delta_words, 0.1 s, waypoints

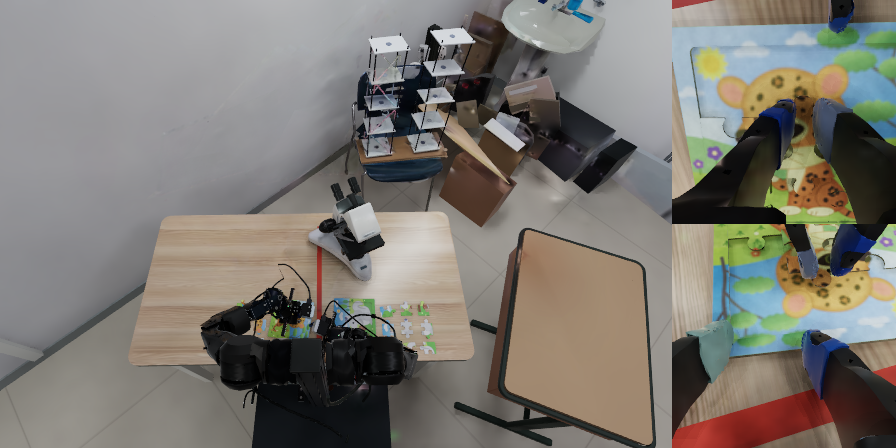R -89 1314 334, -84 49 24, 27 -1 96, 40. L -127 1309 379, 33 94 -5, -15 0 -99, 11. Camera 1329, 0 86 51, 100 -1 0

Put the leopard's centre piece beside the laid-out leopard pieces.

R right 18 down 20 near 11 tipnear 2 ccw 1 tipright 5 open 1 L right 1 up 15 away 1 cw 1 close 5
